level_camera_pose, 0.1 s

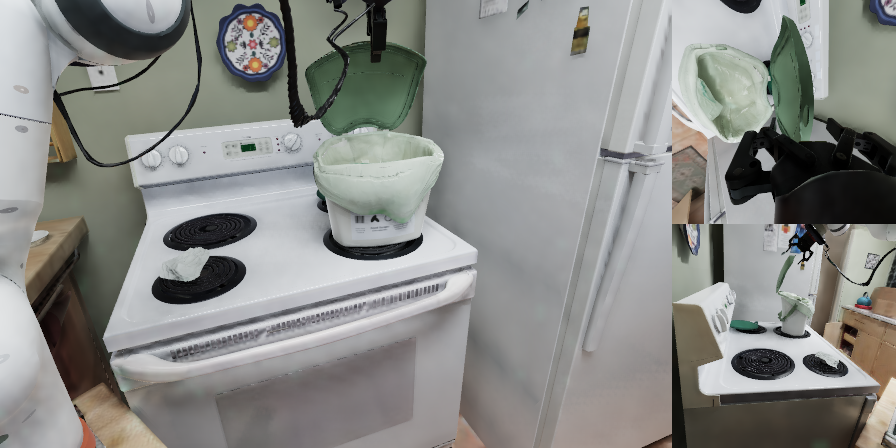R 84 -23 890, -2 79 61, -1 -61 79, 87. Camera 396, -2 40 92, 100 6 0
R521494472498579561499439579087

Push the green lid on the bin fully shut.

R519499474494579561493439579087
